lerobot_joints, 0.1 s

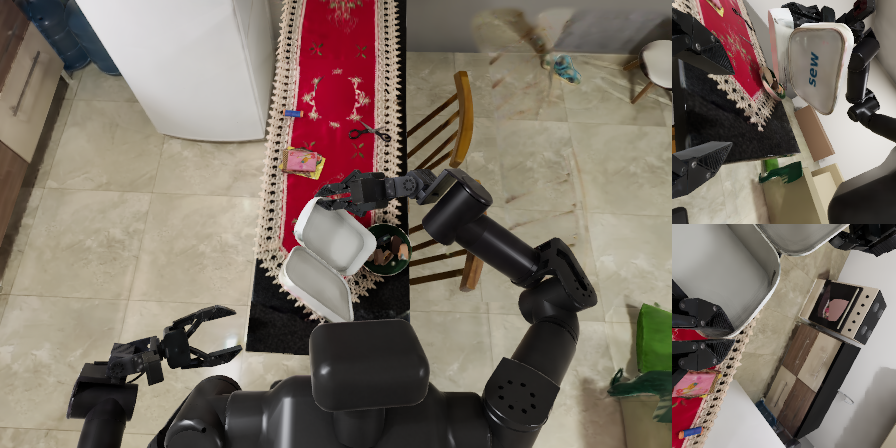R joints -62 -40 55 -114 -20 34 52, 472 60 182, 15 78 -60, 90 14 41, 9. L joints 55 40 30 -110 24 -52 -67, 187 248 76, 30 -92 -26, -86 -15 -48, 80. Camera 33 41 1104, 38 -1 -93, 1 -100 2
{"right_j1.pos": -62.2, "right_j2.pos": -39.7, "right_j3.pos": 55.4, "right_j4.pos": -113.7, "right_j5.pos": -20.5, "right_j6.pos": 33.6, "right_j7.pos": 51.7, "right_grip.pos": 8, "left_j1.pos": 55.4, "left_j2.pos": 39.7, "left_j3.pos": 30.0, "left_j4.pos": -109.7, "left_j5.pos": 24.2, "left_j6.pos": -51.5, "left_j7.pos": -67.3, "left_grip.pos": 77}

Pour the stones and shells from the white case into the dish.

{"right_j1.pos": -69.0, "right_j2.pos": -32.2, "right_j3.pos": 61.6, "right_j4.pos": -106.3, "right_j5.pos": -17.0, "right_j6.pos": 33.0, "right_j7.pos": 59.5, "right_grip.pos": 0, "left_j1.pos": 55.4, "left_j2.pos": 39.7, "left_j3.pos": 30.0, "left_j4.pos": -109.7, "left_j5.pos": 24.2, "left_j6.pos": -51.5, "left_j7.pos": -67.3, "left_grip.pos": 78}
